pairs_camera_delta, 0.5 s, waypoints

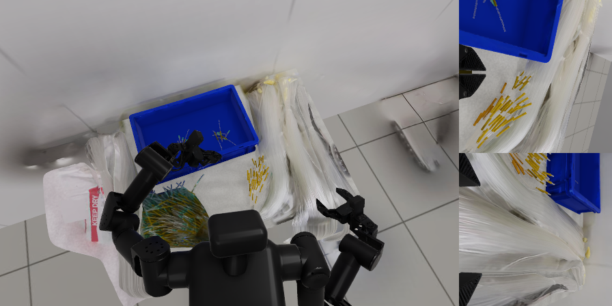R 426 180 1172, -39 -47 79, 89 -40 20, 103. L -51 20 1189, 73 6 68, 40 77 -50, 4. Camera 1297, 1 -38 -92

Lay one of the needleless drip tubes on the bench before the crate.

L: position x=+76 y=+140 z=+91 rotation rx=-12.0 ry=-3.2 rz=+5.2 grip=-4
